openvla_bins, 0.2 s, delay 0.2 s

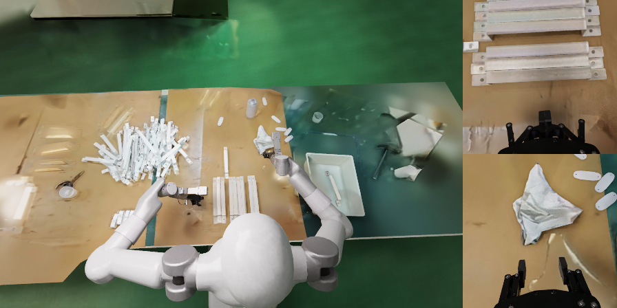R 225 -7 1195, -5 -24 97, 100 -9 3, 46. L -167 248 1139, 53 32 79, 5 91 -40, 0. Camera 1231, 0 -41 -91

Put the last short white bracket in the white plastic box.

115 126 131 128 128 128 167 128 128 128 128 128 128 0
